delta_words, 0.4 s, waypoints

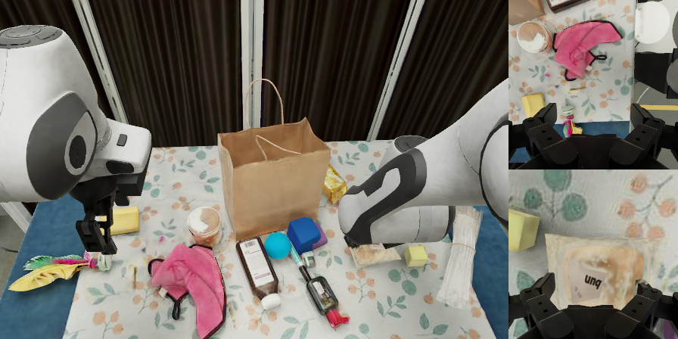R 270 797 453, 0 100 0, -95 0 -30, 85. L -224 528 334, 0 100 -3, 1 -3 -100, 85. Camera 818, 0 76 65, 100 0 0

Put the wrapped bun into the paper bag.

R left 1 down 7 away 9 tipaway 0 open 1
